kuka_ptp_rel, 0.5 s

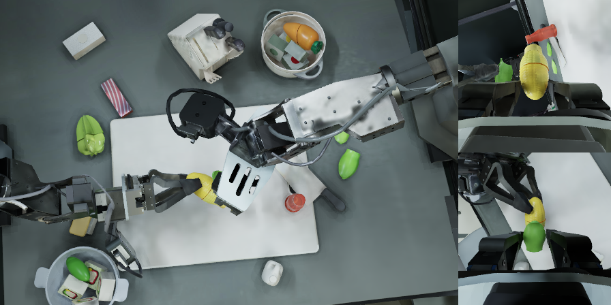R joints 9 6 12 2 45 46, -91 -5 151, -11 42 -90, 78 -52 -34, 31. L joints -23 12 59 -26 -62 117, -78 46 110, -1 -98 -19, 32 18 -93, 30. Camera -186 6 846, 20 -3 -98, -15 -99 0

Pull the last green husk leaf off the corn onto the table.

R: PTP_REL {A1 6.60, A2 -10.88, A3 12.67, A4 -1.73, A5 9.81, A6 11.49}
R: GRIP(24.7)
L: PTP_REL {A1 0.14, A2 -3.96, A3 -1.92, A4 -4.92, A5 11.31, A6 -19.12}
L: GRIP(0.1)
